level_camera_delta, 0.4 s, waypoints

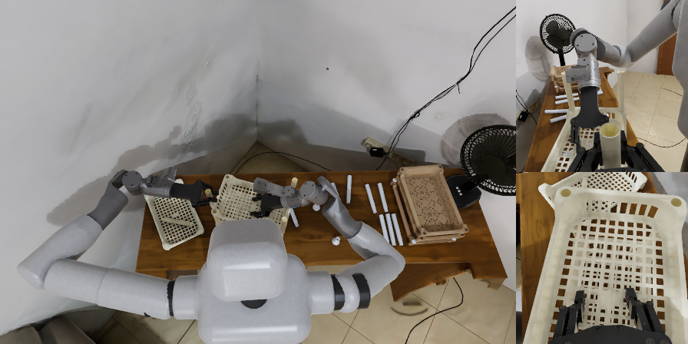R -1 1058 411, -73 67 10, 12 -1 99, 48. L -126 909 386, 99 9 -13, -13 0 -99, 17. Camera 1246, 1 89 46, 100 -1 0

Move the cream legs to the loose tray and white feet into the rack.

R499497499500500500499 L500499498500500500483
